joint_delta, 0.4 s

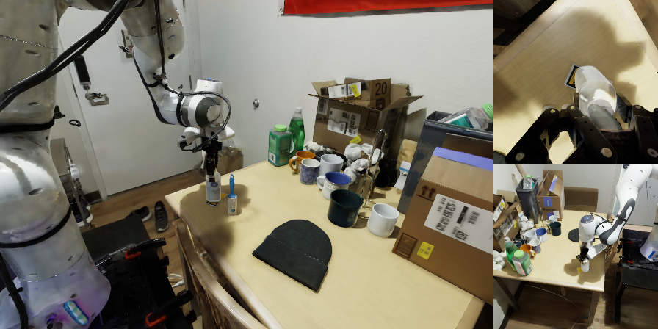R joints 7 17 18 -133 -10 149 69, 468 230 106, -2 1 -100, 60 80 0, 47. Camera 108 -485 579, 52 72 -47, 82 -58 2

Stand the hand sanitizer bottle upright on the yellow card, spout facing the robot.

R501508494511489504499461
